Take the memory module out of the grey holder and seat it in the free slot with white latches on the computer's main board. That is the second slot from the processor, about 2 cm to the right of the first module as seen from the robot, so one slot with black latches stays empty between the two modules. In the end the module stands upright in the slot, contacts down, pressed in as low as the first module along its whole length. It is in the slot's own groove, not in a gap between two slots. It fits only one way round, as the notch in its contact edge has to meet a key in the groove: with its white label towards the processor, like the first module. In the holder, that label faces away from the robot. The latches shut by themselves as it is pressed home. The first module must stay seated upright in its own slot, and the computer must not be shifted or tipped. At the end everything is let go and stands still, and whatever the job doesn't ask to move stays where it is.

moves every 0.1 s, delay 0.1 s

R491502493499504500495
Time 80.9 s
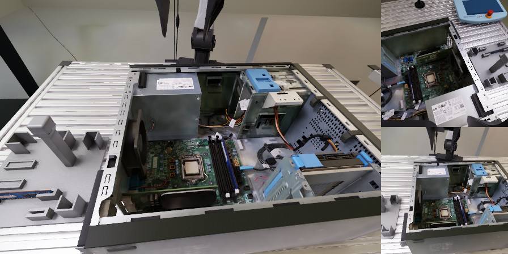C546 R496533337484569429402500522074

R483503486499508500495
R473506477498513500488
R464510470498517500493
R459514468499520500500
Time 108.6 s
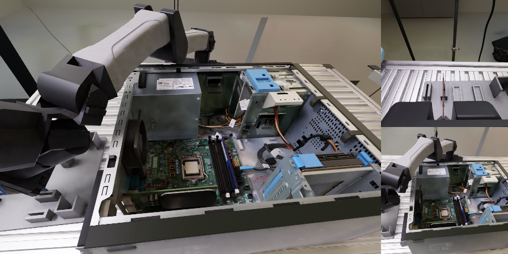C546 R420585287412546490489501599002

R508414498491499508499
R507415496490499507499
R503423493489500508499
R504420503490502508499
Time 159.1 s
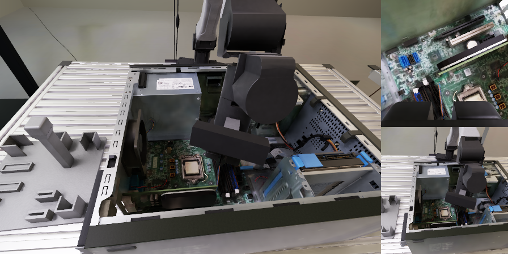C546 R517584300487591461405501532002

R504537509506501499499
R504540510507501499498
R504543510507501499498
R504541511508501499497
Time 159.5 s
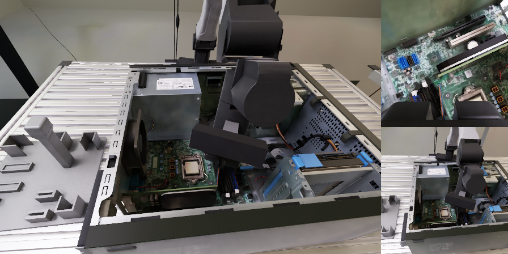C546 R517586299487590459405501532003

R500500500500500500497
R500500500
hold
hold
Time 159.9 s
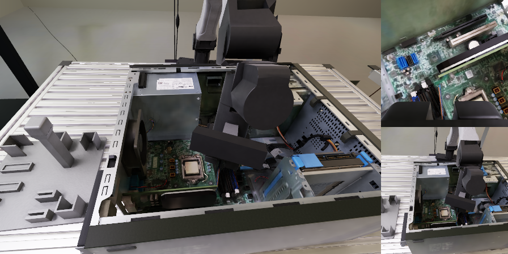C546 R517587299487590459405501532003

R501501501500497500497
R501500500500494500497
R501501500501492499497
R501500501501491499497
R502500501501490499498
R503500501501489498498
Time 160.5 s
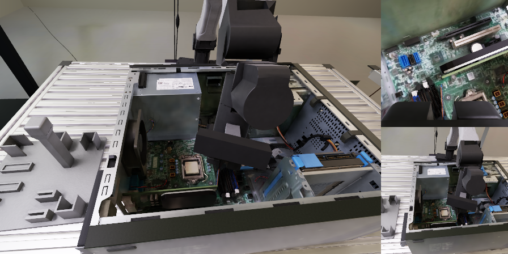C546 R516587299488590459404499526002

R503500501500491498498
R503500501500494497498
R504500502500496497498
R504500502501497497499
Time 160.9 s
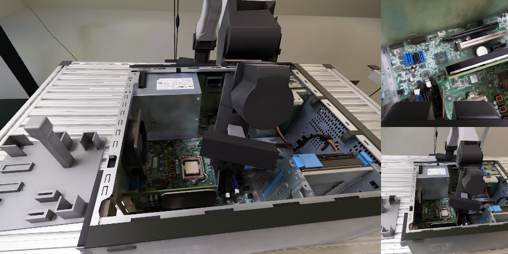C546 R517587299490590458402498520002

R503500503501498497499
R503500503501498497499
R503499503501498497499
R503500503
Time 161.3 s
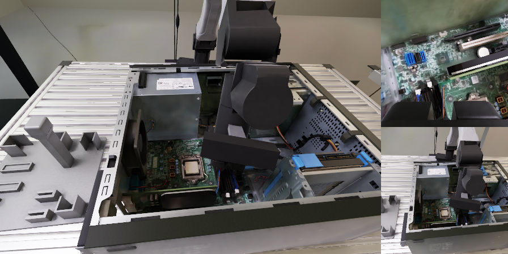C546 R517587298491590457402499518002

R503500503
R503499503
R502500503
R502496503
R502494503
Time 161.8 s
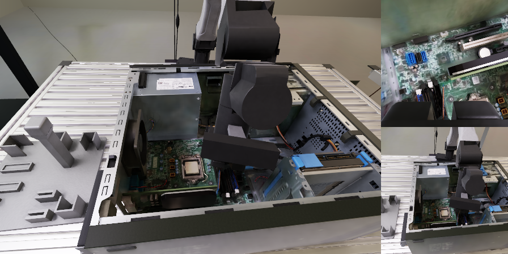C546 R517587298492590457402500518002

R502491503
R502488503501498499499
R502486503
R503484503501497499499
R502483503501497500499
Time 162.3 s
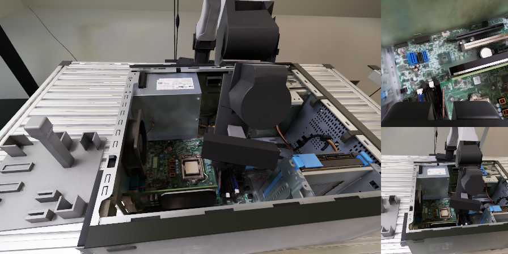C546 R517587298493590457401500516002

R501481503501497500499
R501481503501493501499
R501481503500489501499
R502481502500486501499
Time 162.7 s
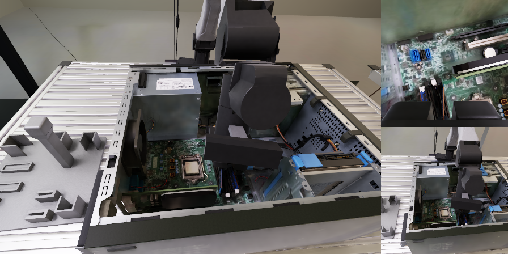C546 R518587299495591458401500512002

R503482502500484500499
R505482502500483499498
R505482502499483499498
R504482502499487500498
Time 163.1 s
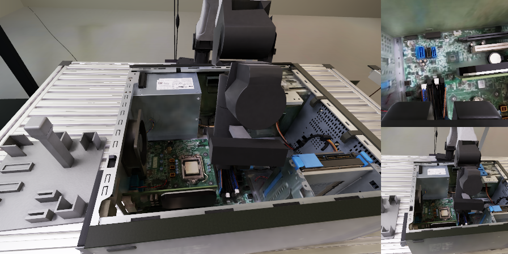C546 R517587299500591458400500500003

R504482502499491500498
R504482502499494500498
R504482502499495499497
R504482502499496499497
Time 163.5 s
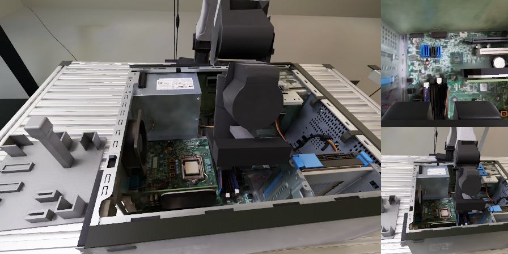C546 R517587299502591458400500493003

R504482502499497499497
R504482502
R504482502
R504484502
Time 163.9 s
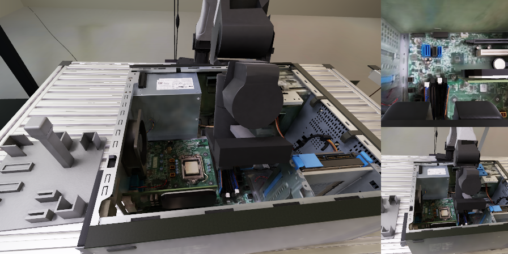C546 R517586299503591458400499491003

R504488499
R501494494
R497500494498502502500
R494504495499503503500
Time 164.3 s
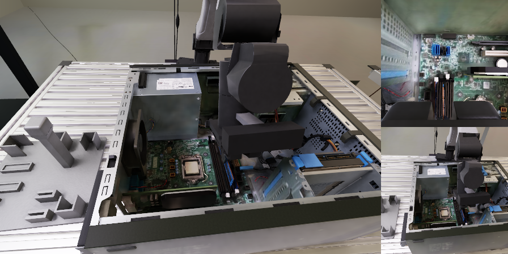C546 R520582300508591459401503488002

R494504496499503503499
R494504496499503503499
R494504496499503502499
R495504496
R496504496
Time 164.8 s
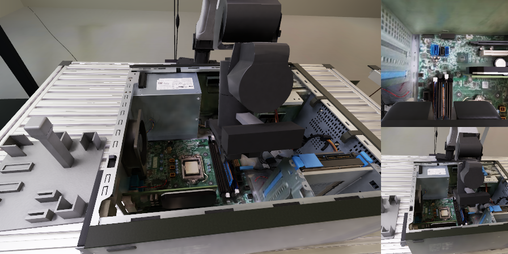C546 R519582300506591459401502489002

R497504496
R498503496
R499504498
R500504499
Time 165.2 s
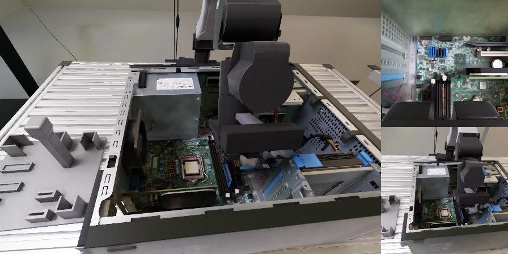C546 R519582299505590458401501490002

R500504500
R501504501
R500505501
R500505502
R500505502503499500499
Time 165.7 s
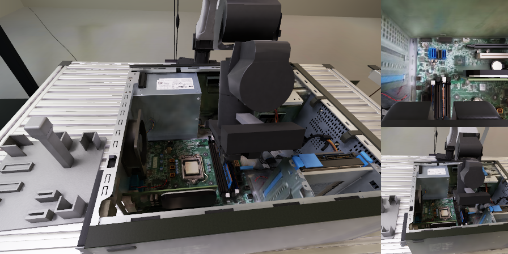C546 R519581299505590457401501490002

R500505502504499500499
R499504502505499500499
R499501505506499500499
R499500508507499501499
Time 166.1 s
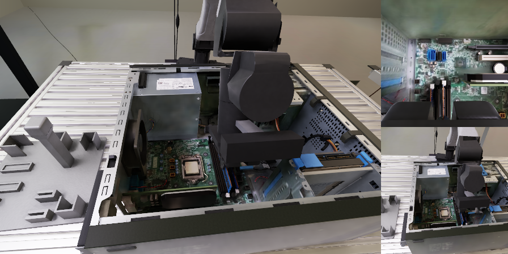C546 R519583297505590458401501490002

R499501511508499501499
R499502512508499501499
R498503513507499501499
R498502512506499501499
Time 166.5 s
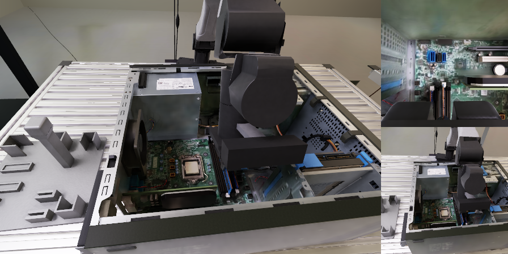C546 R519583297505592460401501490002

R498501511505499501499
R499500510505499501499
R499500510505499500499
R499501509504499500499
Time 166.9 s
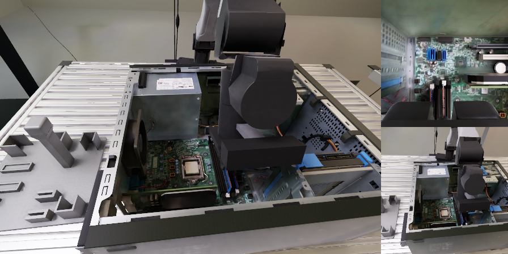C546 R519583298505592462401501490002

R499501506
R499501503
hold
hold
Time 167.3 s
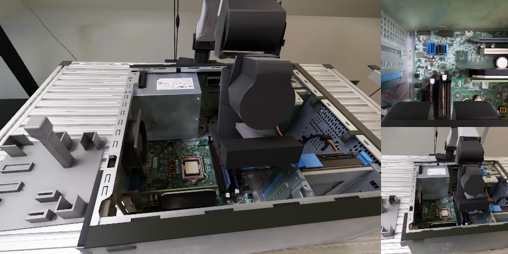C546 R519584300505593465401501490002

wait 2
R500502500
R499503501500501500499
R499503501
R499503501
R499503501
R500503501
R500503501
R500502500
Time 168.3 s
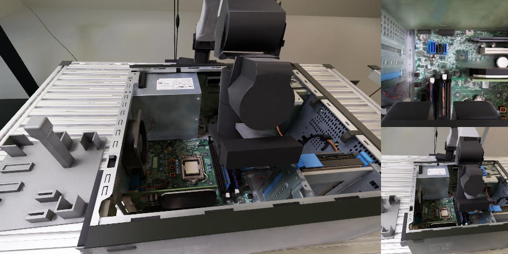C546 R519584300505594465401501489002

hold
R500499497
R500499497
R500499498
R500500498
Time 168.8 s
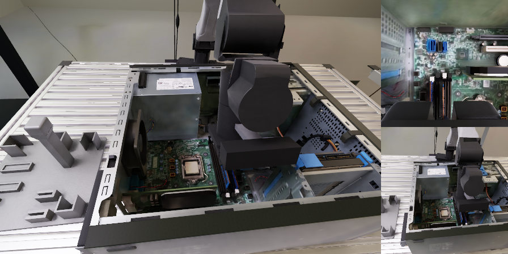C546 R519585301505594466401501489002

hold
R500498499
hold
hold
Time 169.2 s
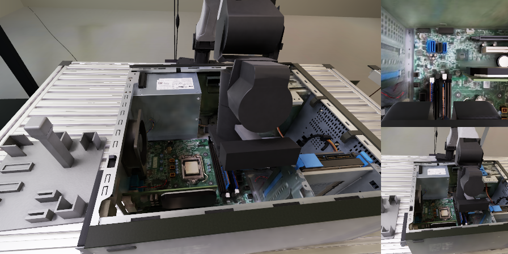C546 R518585300505594465401501489002

hold
R499498499
R499499499
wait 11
R500500499
R500501500
R500502500
R500503500
R500504500
R500505500
R500507501
R500508502
R500509502
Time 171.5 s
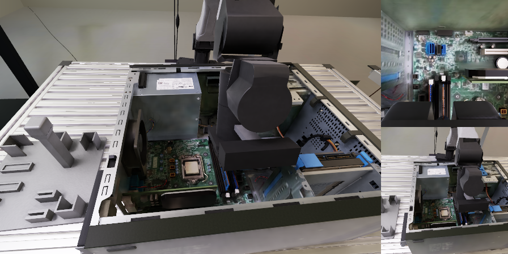C546 R518585299505593464401501490002

R500511504
R500513505
R500515506
R500514505
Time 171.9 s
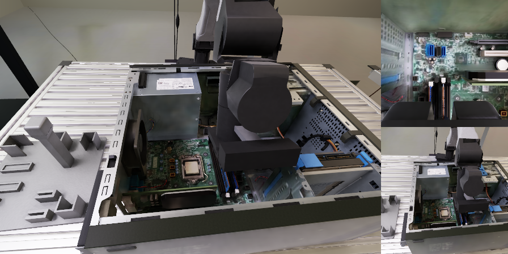C546 R518585299505593463401501490002

R500514505
R500515504
R500516504
R500516504
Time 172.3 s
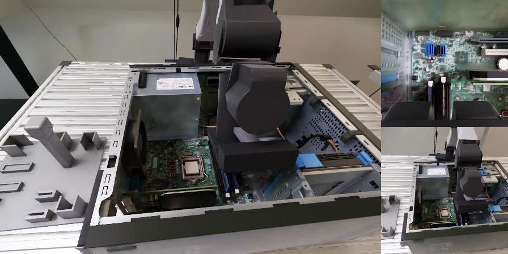C546 R518586299505593463401501490002

R500517504
R500516504
R500515504
R500514504
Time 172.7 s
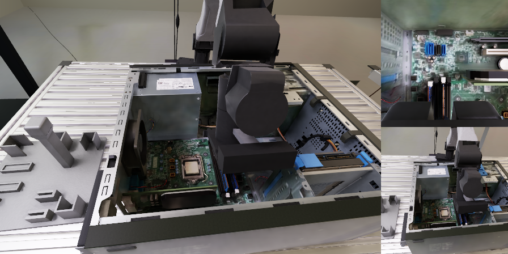C546 R518587299505593463401501490002

R500514504
R500514504
R500513504
R500510504
